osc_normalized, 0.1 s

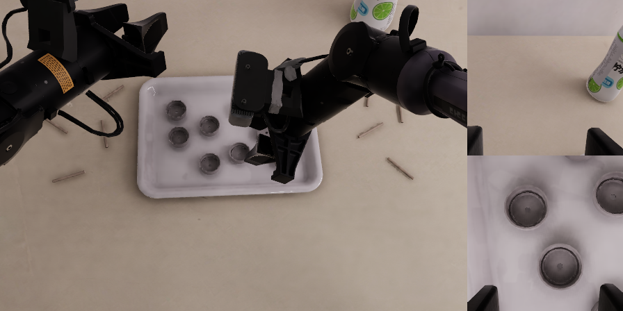R 323 -34 70, 0 45 -89, 100 -6 -3, 47. L 392 110 218, 81 -48 -33, -40 -87 27, 52. Camera 6 -1 696, 42 -1 -91, 4 -100 3

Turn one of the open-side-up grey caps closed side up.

[0.015, 0.018, -0.034, 0.000, 0.000, 0.000, 0.06, 0.000, 0.000, 0.000, 0.000, 0.000, 0.000, -0.04]
